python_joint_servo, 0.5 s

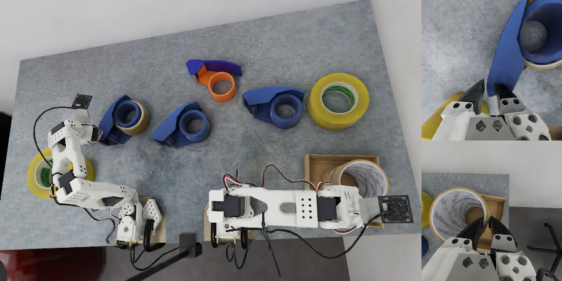R joints 90 -11 7 60 -84, -28 -372 133, -1 -55 -84, -100 2 0, 7. L joints -36 5 15 57 -130, 200 226 57, 22 9 -97, -20 -97 -14, 13. Camera -19 -200 700, 26 18 -95, -4 -98 -19
right.servo_j([1.578, -0.184, 0.130, 1.040, -1.460])
right.gripper.move(0.007)
left.servo_j([-0.625, 0.093, 0.266, 0.989, -2.260])
left.gripper.move(0.013)

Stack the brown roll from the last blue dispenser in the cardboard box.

right.servo_j([1.579, -0.193, 0.159, 1.019, -1.451])
right.gripper.move(0.019)
left.servo_j([-0.613, 0.086, 0.284, 0.995, -2.258])
left.gripper.move(0.000)
